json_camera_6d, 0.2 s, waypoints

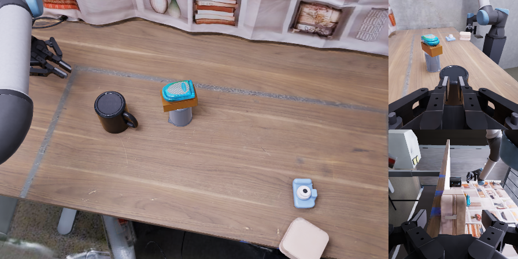R 350 372 954, -82 -52 25, 1 -44 -90, 85. L -365 -165 1040, 84 52 13, -44 80 -40, 15. Camera 1045, 0 -45 -90
{"right": {"position": [0.350, 0.372, 0.954], "rotation": [-0.574, 0.734, -0.363, 0.007, -0.438, -0.899], "gripper": 0.085}, "left": {"position": [-0.365, -0.165, 1.040], "rotation": [0.312, -0.284, -0.907, -0.438, 0.804, -0.402], "gripper": 0.015}}

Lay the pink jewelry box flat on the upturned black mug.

{"right": {"position": [0.310, 0.346, 0.966], "rotation": [-0.579, 0.730, -0.362, 0.012, -0.436, -0.900], "gripper": 0.085}, "left": {"position": [-0.364, -0.166, 1.040], "rotation": [0.305, -0.289, -0.907, -0.445, 0.799, -0.405], "gripper": 0.015}}
